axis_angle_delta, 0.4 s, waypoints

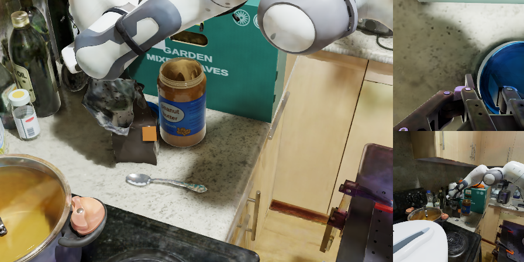R 735 -169 18, -3 -15 -99, -100 -3 4, 25. Camera 230 580 740, 29 -69 -67, -92 -39 0

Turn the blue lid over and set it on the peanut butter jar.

position: 0.2 -0.1 -0.4; rotation: -0.90 0.31 0.29 1.1; gripper: 0.0
